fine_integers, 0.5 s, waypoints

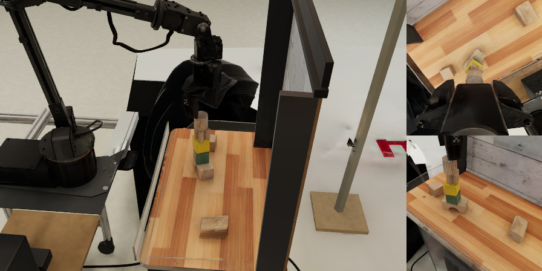R 250 73 170, 1 -1 -100, -52 -85 1, 56. Camera 301 -599 613, -6 79 -61, 100 7 1
25001,7311,16968,30159,-8431,177,5600

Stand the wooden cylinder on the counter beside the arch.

24925,7216,13840,30207,-8390,152,5600
